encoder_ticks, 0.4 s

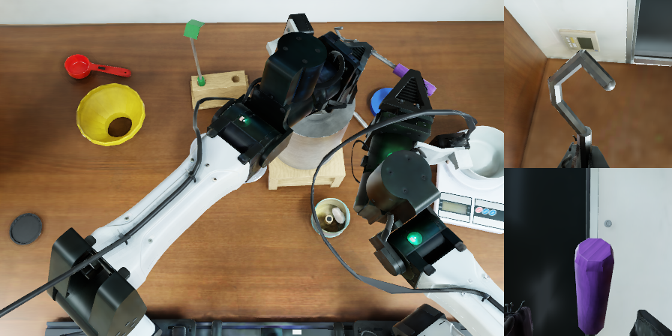R joints 34 61 43 20 52 89, 345 -179 373, 95 -31 3, 2 -1 -100, 41. L joints -41 99 90 -4 6 -87, 409 -124 372, 66 -71 -24, 18 -16 97, 6. Camera 30 33 898, 35 1 -94, 1 -100 -1
2432,2746,2542,2277,2637,3060,41,1577,3178,3073,2001,2113,1055,6

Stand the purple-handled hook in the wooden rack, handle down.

2493,2693,2506,2261,2713,3056,42,1577,3178,3073,2001,2113,1055,0
